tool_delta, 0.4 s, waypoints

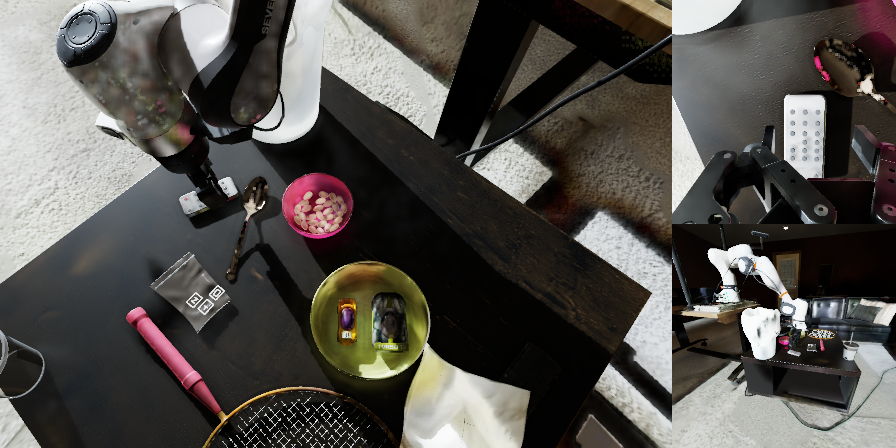R -207 631 398, 10 98 16, 46 10 -88, 70. Camera 682, 0 89 45, 100 0 0

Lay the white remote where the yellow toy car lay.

R500495537499499499499
